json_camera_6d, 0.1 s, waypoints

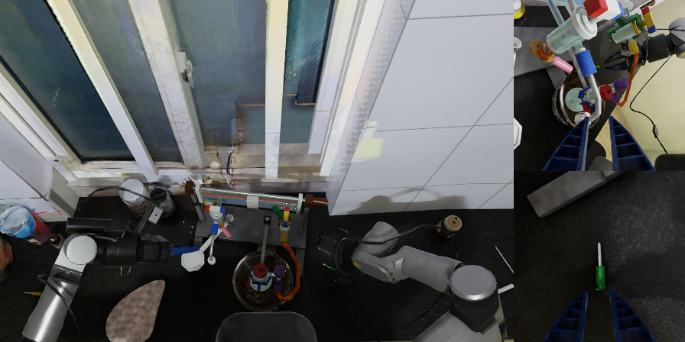R 254 302 1262, -13 38 92, 54 -75 39, 23. L -167 205 1086, 89 8 45, 45 -1 -89, 20. Camera 1316, -2 -45 -89
{"right": {"position": [0.254, 0.302, 1.262], "rotation": [-0.832, -0.545, 0.103, 0.539, -0.748, 0.387], "gripper": 0.023}, "left": {"position": [-0.167, 0.205, 1.086], "rotation": [0.072, -0.996, 0.047, 0.449, -0.010, -0.894], "gripper": 0.020}}

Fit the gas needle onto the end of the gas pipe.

{"right": {"position": [0.223, 0.296, 1.295], "rotation": [-0.847, -0.467, 0.251, 0.530, -0.775, 0.344], "gripper": 0.022}, "left": {"position": [-0.168, 0.205, 1.085], "rotation": [0.066, -0.997, 0.042, 0.437, -0.009, -0.899], "gripper": 0.022}}
